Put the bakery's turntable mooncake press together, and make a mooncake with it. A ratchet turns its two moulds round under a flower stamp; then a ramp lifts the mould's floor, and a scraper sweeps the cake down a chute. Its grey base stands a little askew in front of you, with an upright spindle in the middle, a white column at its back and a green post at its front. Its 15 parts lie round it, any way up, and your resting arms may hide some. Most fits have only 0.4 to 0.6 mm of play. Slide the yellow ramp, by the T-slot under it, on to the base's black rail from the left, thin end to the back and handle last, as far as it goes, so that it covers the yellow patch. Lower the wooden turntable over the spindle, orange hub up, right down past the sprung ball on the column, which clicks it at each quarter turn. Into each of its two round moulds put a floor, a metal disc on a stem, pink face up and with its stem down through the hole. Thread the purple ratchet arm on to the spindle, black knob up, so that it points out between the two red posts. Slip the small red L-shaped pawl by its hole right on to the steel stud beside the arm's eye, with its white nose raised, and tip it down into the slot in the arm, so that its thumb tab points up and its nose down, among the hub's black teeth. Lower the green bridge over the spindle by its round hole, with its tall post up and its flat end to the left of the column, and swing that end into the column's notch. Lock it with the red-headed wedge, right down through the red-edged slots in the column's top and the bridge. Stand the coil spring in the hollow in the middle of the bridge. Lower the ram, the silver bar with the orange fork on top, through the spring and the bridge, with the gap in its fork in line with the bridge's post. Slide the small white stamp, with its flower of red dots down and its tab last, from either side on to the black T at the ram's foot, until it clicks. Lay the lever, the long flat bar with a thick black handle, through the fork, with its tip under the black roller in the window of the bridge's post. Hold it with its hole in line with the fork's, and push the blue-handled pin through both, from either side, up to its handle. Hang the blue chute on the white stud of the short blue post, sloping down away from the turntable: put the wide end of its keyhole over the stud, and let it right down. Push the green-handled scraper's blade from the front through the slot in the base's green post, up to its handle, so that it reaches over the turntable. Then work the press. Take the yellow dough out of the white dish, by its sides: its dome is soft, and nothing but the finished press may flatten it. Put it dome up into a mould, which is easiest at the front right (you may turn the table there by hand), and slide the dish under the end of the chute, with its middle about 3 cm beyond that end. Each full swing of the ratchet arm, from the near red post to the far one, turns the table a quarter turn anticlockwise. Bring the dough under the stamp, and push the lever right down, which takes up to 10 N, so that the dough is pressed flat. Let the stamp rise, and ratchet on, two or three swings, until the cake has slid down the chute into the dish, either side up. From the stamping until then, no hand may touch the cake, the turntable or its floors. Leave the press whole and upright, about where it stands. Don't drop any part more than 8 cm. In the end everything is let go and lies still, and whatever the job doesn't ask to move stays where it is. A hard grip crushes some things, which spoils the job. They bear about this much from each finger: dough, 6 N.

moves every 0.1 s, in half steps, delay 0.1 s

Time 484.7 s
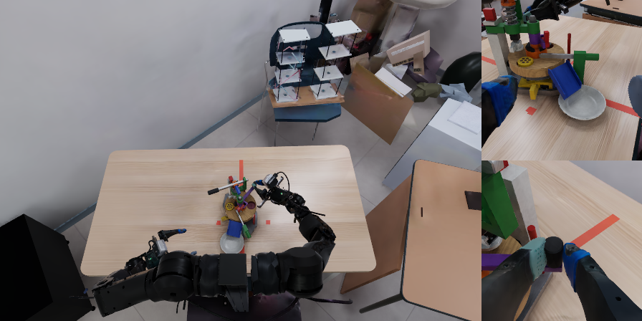C559 R505771391428537559563501577014e556725313 L451762327589507544545499411083e405708276

R479500513
R483500509
R486500507
R486500507e493492514
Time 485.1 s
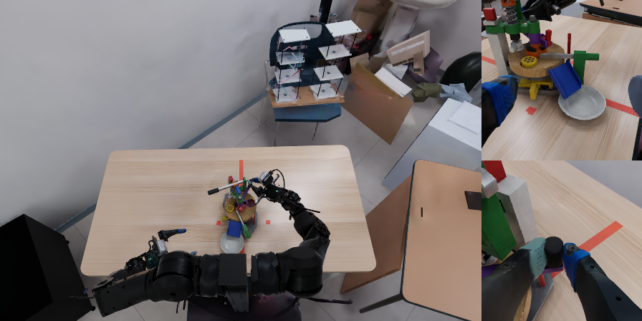C559 R501771394428537558563501578014e552725316 L451762327589507544545499411083e405708276

R486500507e493492514
R486500507
R490500503
R496500502
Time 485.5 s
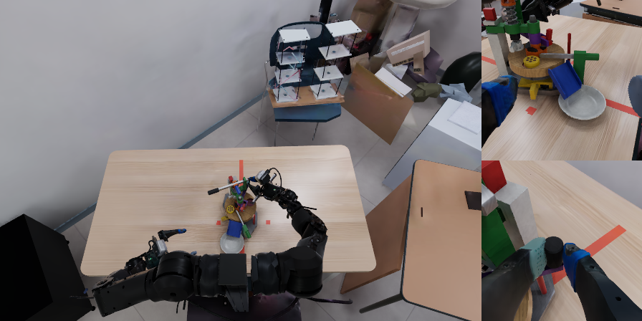C559 R499771395427537558563501578014e551724318 L451762327589507544545499411083e405708276

hold
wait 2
R521500489
R541500476
R561502457
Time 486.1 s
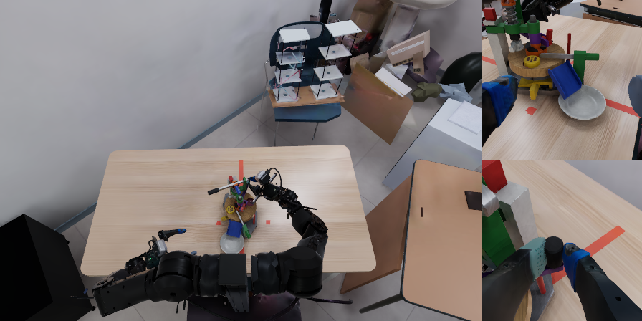C559 R500770394428538558562500578014e552724317 L451762327589507544545499411083e405708276

R563504444
R542506458
R533506452
R530502438
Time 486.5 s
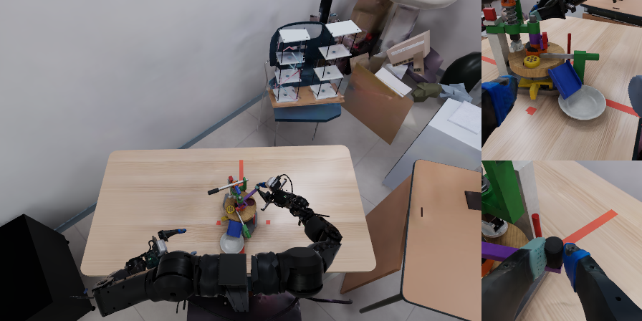C559 R509770387428537559563499578014e561723310 L451762327589507544545499411083e405708276

R525506447
R515506441
R512504431
R509508440
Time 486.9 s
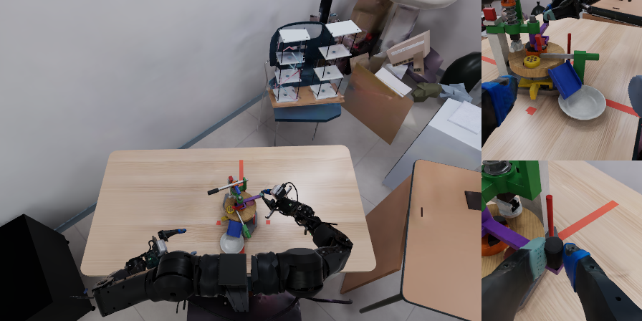C559 R514770378429537560564498577014e568721304 L451762327589507544545499411083e405708276

R498508438494498502490
R488506427
R488508435494496502490
R481508439494494504490
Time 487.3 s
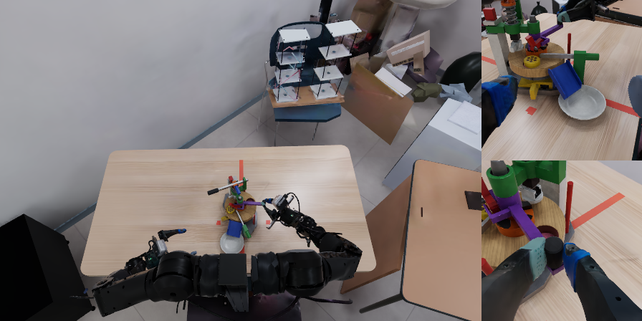C559 R514770368430537561565498576014e573719297 L451762327589507544545499411083e405708276

R474508438496496502490
R469508440494494502490
R469508446494492502490
R491506485496494502490
